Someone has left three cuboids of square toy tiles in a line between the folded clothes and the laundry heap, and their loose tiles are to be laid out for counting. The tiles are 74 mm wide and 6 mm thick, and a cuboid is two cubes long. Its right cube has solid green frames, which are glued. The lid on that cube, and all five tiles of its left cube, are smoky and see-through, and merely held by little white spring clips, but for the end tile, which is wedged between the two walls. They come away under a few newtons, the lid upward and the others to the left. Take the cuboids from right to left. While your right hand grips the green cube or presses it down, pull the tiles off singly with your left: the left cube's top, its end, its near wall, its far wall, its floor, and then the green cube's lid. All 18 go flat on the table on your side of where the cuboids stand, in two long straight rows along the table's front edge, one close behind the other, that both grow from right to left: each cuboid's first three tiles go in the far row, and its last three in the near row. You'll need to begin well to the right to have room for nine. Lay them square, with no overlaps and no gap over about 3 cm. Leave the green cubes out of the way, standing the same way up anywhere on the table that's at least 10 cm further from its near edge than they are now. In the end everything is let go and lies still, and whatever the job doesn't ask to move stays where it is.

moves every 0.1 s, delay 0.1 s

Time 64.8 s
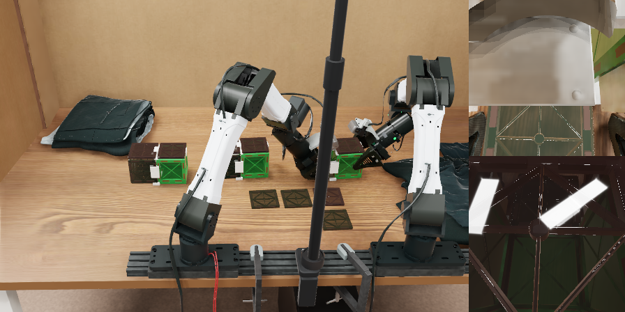C533 R582701560424565494490498600078 L563709558564577505507500400091

L491499504
L494500502
L496500501
L497500500
L497500500
L497500500
L497500500
L497500500
L497500500
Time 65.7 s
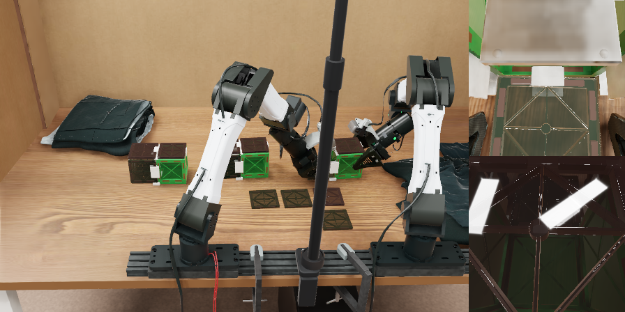C533 R582701560424565494490498600078 L561709559564576505508500400091

L498500500
hold
hold
hold
L499500500500499501477
L499500500500499501477
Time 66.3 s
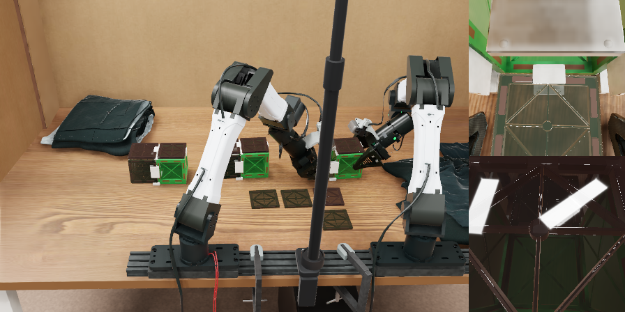C533 R582701560424565494490498600078 L561709559564576505507500400091

L500500499500500500489
L501500499501500501494
L501500499500500501494
L500500498500500501494
L501500499501500501504
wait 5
L494500499
L489499499500499500500
L486499498
L483498499
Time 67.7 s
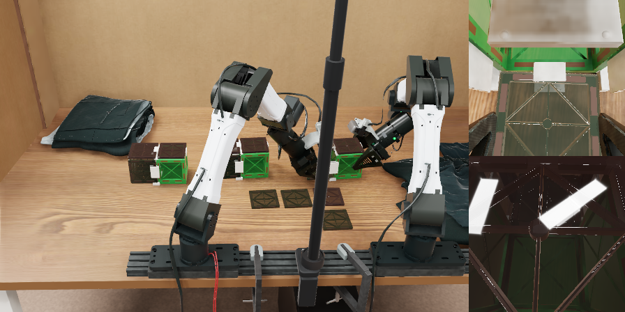C533 R582701560424565493490499600078 L560709558564576505508500400074

L485489502
R502499501 L486481503502500499500
R502499501 L490464500503501498500
R502499501 L496448496505502497500
L499443488506503495500
